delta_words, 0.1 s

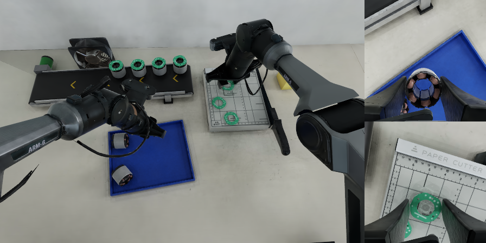R 141 559 427, -6 98 17, 95 0 32, 43. L -107 553 271, 14 95 27, 90 -1 -44, 44. Camera 589, 0 89 46, 100 0 0

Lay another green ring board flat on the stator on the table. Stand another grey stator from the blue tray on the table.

R up 18 away 3 tipaway 2 tipleft 1 close 7 L up 15 tipaway 1 close 6
